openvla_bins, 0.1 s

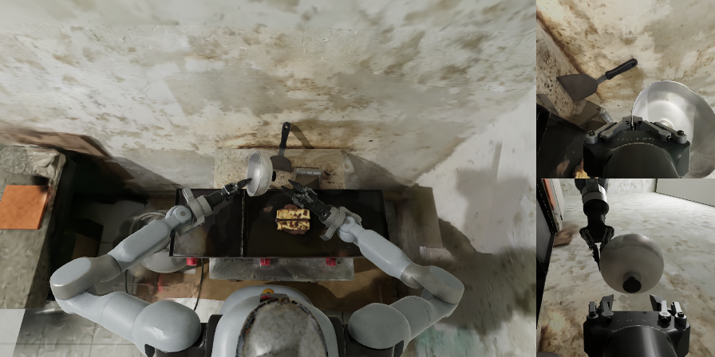R 69 23 1148, -81 -58 -9, 35 -35 -87, 61. L -72 5 1183, 81 -48 35, 18 -37 -91, 4. Camera 1326, 2 -38 -93

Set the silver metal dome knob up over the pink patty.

120 123 127 128 127 128 155 128 128 128 128 128 128 0
